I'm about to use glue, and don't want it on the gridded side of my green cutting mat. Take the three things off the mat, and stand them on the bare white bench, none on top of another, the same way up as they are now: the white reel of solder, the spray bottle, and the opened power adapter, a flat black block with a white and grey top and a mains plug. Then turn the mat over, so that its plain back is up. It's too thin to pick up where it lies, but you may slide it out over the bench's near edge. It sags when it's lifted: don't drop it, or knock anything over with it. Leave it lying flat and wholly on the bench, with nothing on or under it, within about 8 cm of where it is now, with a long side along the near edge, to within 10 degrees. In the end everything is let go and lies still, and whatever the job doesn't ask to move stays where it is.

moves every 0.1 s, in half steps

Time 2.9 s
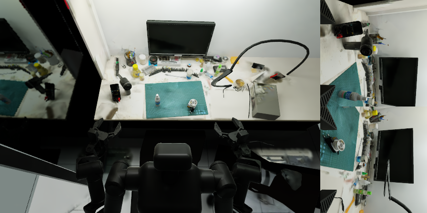C562 R591764369473527592596500528108e585783237 L422770372527528592596498473108e425784238

R494506506498500500478 L513506507500502500464
R489512515496500498478 L527512516498504500464
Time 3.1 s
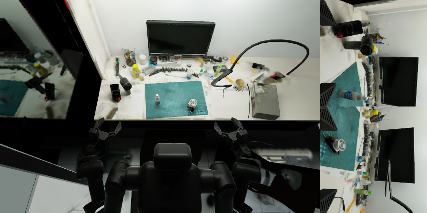C562 R591766370474528592596501527100e587782237 L424771373527528592596498472095e425785239

R472526532492498497481e549492518 L561524534498508502469
R461538545490498497491e563492533 L584532550498512502485e456496527
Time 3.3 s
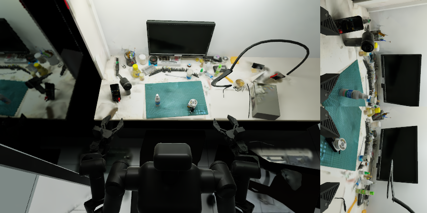C562 R589768374475531592596500526086e591782240 L430773377529529591595499470074e422785241

R444554558484494495500 L611540558496516500500e447500546
R435560569482494495500 L617550562494516502500
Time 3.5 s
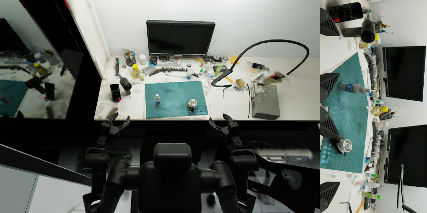C562 R584775380475538589596500527086e596783247 L440778384533531589594500466072e417785246

R430554577484494495500 L627548565494518500500
R432558577482494495500 L625548567494518500500
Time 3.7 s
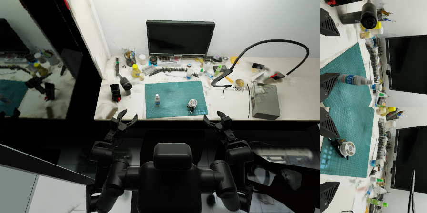C562 R577782387475545586596500528086e599785259 L453783390538533587592499460072e415788255

R432556577482494495500e513512621 L623546567496518502500
R434554579483496493500e503506618 L623546567496518502500
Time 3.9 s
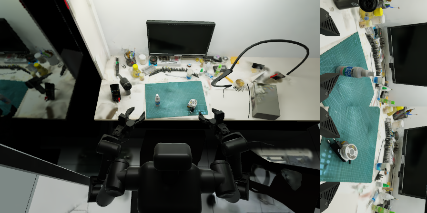C562 R571789395475551582596500529086e600787271 L465788397542535584589500455072e415790265

R441548569486496495500 L613542560496516502500
R448540558488496497500 L602538555496514502500
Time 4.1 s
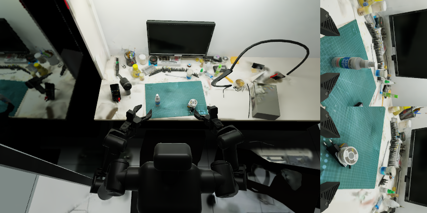C562 R566794401475556579595500530086e598787280 L476793403546536581587500450072e417792274

R465526541492498497500 L573528541496510502500
R476516526494498498500 L548516527498506500500
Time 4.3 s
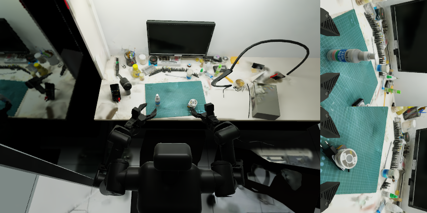C562 R563796405475558577595500530086e597787286 L482795407549538579585500448072e419793280

R489506513e507494516 L519506515
R498500504e512494503 L506502506
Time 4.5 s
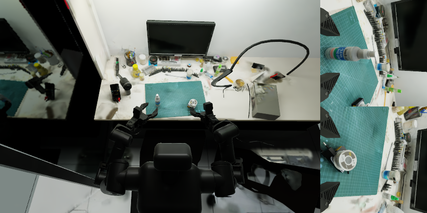C562 R562797406475559577595500531086e597787287 L484796408549538578585500447072e420793282

L500498502
hold
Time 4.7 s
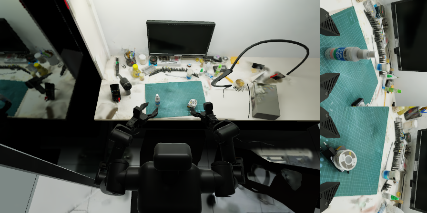C562 R562797406475559577595500531086e598786287 L484796408549538579585500447072e420793282

hold
R497506510 L505502510
R492514521 L511508519
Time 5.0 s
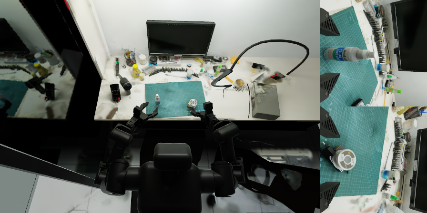C562 R562798407475559577595500530086e598786288 L485796409549538579585500447072e421793283

R485530537 L525518538
R480540552 L534526554
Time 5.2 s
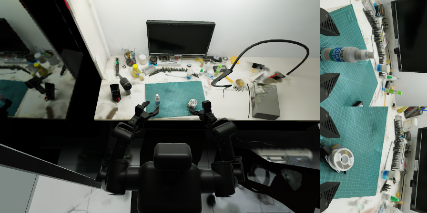C562 R560801412475559577595500530086e597786290 L487799413549537579585500447072e423793287

R480544552 L536526553
R481538546 L532524550
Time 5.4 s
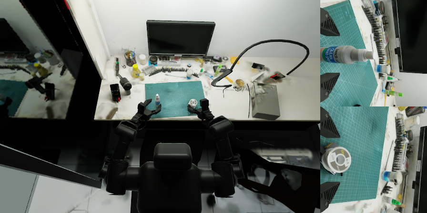C562 R559805417475559577595500530086e597785293 L491801419549537579585500447072e425793291

R486524529500500500460 L520516533500502500460
R491514517500500500460 L511508517500502500460
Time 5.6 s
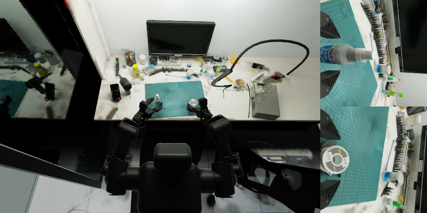C562 R558807419475559577595500530071e596785294 L492803422549537579585500447054e427793294

R495506508500500500460 L505504508500500500460
R498500502500500500460 L504500502500500500460
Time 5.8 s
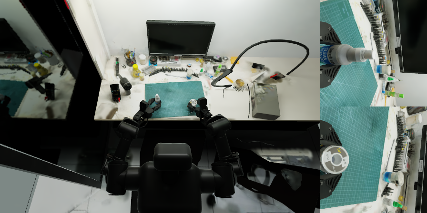C562 R557808420476559577595500530054e596785295 L493803422549537579585500447038e427793295

R498498500500500500460 L502500500500500500463
R498500500500500500460 L500500500500500500463
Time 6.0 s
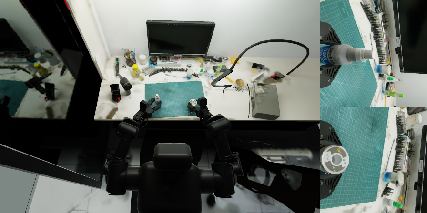C562 R557808420476559577595500530054e596785295 L493803422549537579585500447038e427793295

R498500500500500500460e508496499 L500500500500500500463
R500492500 L500494500
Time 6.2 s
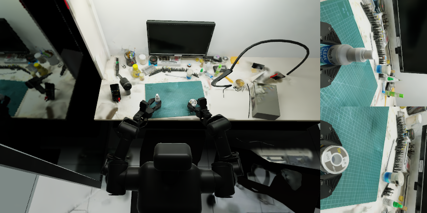C562 R557808420476559577595500530054e596785295 L493803422549538579585500447038e427793295

R502484500 L500488500
R522474498502504500490 L490476499
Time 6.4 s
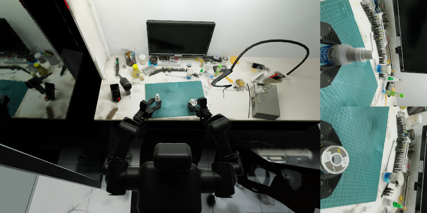C562 R558806420476559577595500530054e597785295 L493802422549538578585500447038e427793295

R542468499502508500490 L480468497500496500490
R580480494500514500490 L451468492502490500490
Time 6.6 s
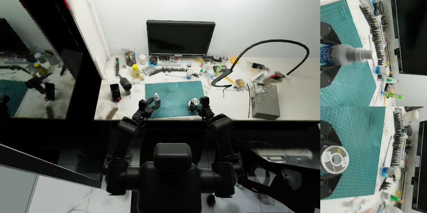C562 R563803420478559578596500527054e598784295 L490798422548538579586500449038e426793294

R606492490500520500490 L433472485502488500490
R627506487500524500490e515504463 L406490477500482500490
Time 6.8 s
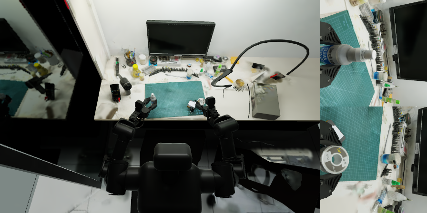C562 R574803419484559579598500520054e599784292 L482796420544537582588500453038e425793291

R629510484500524500490 L394496474500478500490
R633510484500526500490 L385502470498478500490e469498438
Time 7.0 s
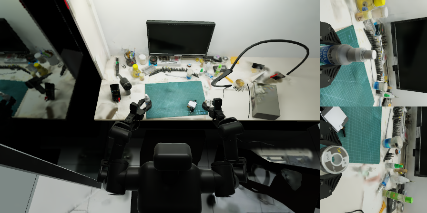C562 R587803417491559580599500511054e601784288 L472796417537537585592499460038e422793285

R633510486500526500490 L385500470500478500490e471496440
R633512486500526500490 L384500473500478502490
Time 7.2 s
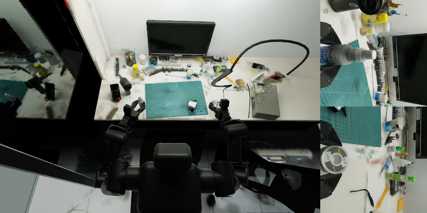C562 R601804416498559581600500502054e602784286 L460796415531537588594499467038e420793279

R633510484500526500490 L387502470500478502490
R633510484500526500490 L392504472500480502490
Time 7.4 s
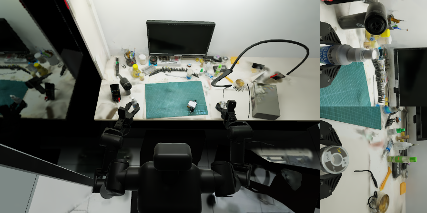C562 R614806415506559581600500493054e604784284 L449796412523538590597500475038e419792273

R631510486500524500490 L400508473500482500490
R607520488500520500490 L424516480500486500490
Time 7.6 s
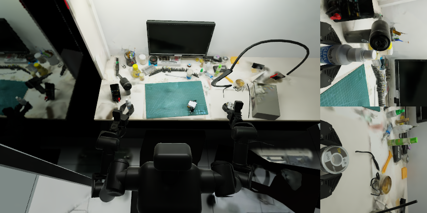C562 R626807413512558580599500485054e605783283 L439797410518537591598500481038e418792269

R587528490500516500490 L445526484500490500490
R550538492498510500490 L471532490
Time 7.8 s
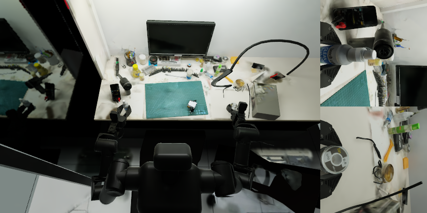C562 R634810413516559579598500480054e606783282 L435799408515537592599500483038e418792266

R528538494 L488534495
R506526500 L500522498
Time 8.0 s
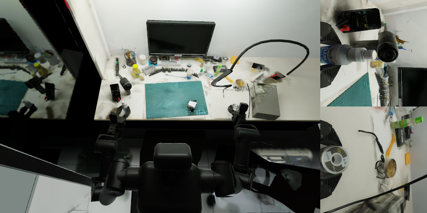C562 R636813412517559579598500479054e606783282 L434802408515537592599501484038e418792265

R500518498 L502514498
R498506500 L500504500
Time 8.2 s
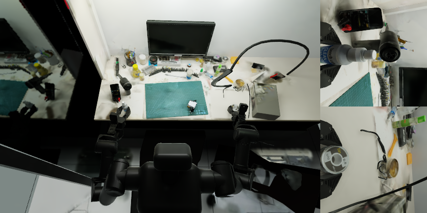C562 R636814412517559579598500479054e606783281 L434803408515537592599500484038e418792264

R498504500
hold
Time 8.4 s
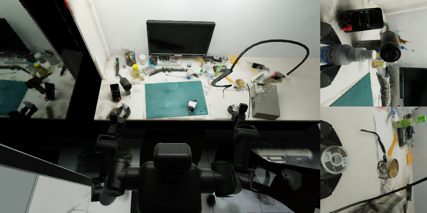C562 R636814412517559579598500479054e605783281 L434803408515537592599500484038e418792264

hold
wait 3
R500502498500500500528 L500500498500498500531
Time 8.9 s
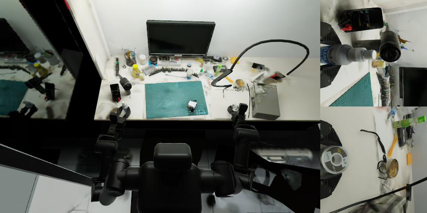C562 R636814412517559579598500479055e605783281 L434803408515537592599500484038e418792264

R500502498500500500528 L500500498500498500531
R498498494500500500525 L500498494500500500528
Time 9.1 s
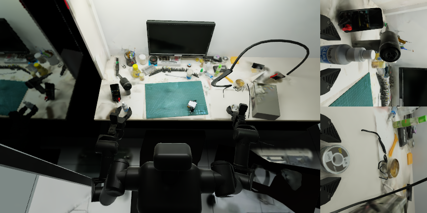C562 R636815412517559579598500479074e605783281 L434803408515537592599500484060e419792264

R497490490500500500512 L499496488500500500512
R496474474 L496484468
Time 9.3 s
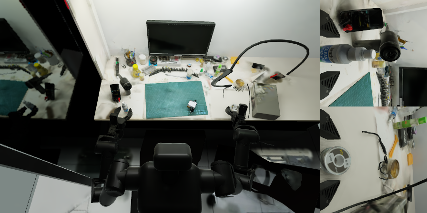C562 R635813410517559579598500479081e605783280 L434802406515537592599500484067e418791262

R495460460 L492474452
R475452454502502500506 L495472438500500506500
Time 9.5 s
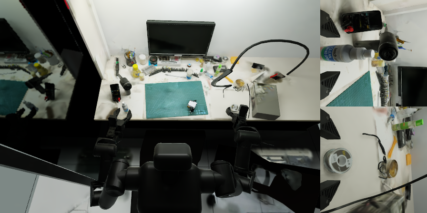C562 R634809406517559579598500479081e605784277 L433799401515537592599501484067e418790257

R456452453502504500506 L503472430503502512500
R422466472502508500505 L529490438510508527540
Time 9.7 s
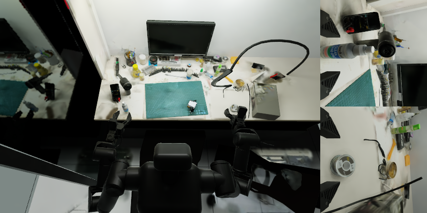C562 R628806402520559578597499476085e600786276 L434796394513535593598508483072e417787251

R401478489502510500500 L554508450515512541540
R370486506502508502500 L591534459516518551531
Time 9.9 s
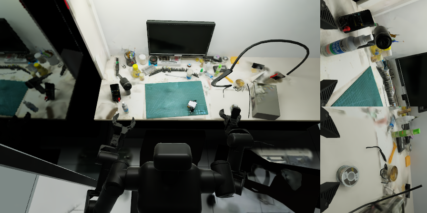C562 R618805400524560577596499472086e592790277 L439797390511531594594527480100e414783245

R365488512504510502500 L606542470518522559514
R357490517504510502500e415520520 L616550471519524563500
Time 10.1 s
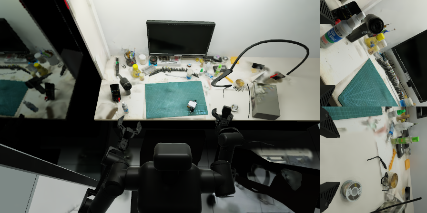C562 R605804401528559576594499467086e582793280 L450801388511526596583551477108e409780246

R359494514502510502500e427512517 L614550471521522563500
R359494514502508502500 L616548473521522561500
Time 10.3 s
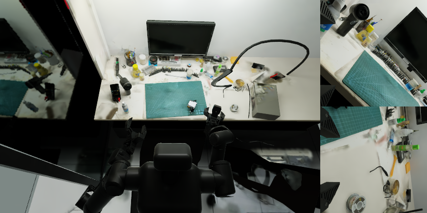C562 R592804402531559575593499462086e575794281 L461805385512521597566571476108e405780250

R411496511e461504509 L571530485511514535500e489508537
R464496507e506500502 L530510494501506508500e495502514
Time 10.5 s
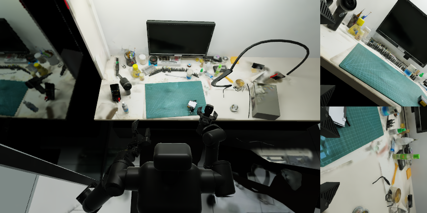C562 R583804403530559575593500462086e571794282 L467808383515520597559577475108e404780253

R506496502e524498500 L498496502e496500504
R450496506502506500500 L542512493512508527500
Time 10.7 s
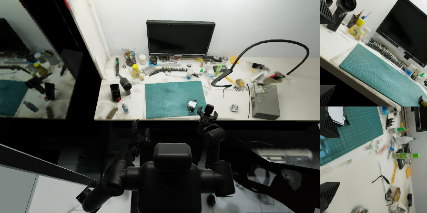C562 R583803403533558574592499460086e572794283 L468808384514519597554581477108e404781254

R448498506e485500509 L542514493512508527500e502510526
R460498505e510498505 L525512492500504506500e501506512
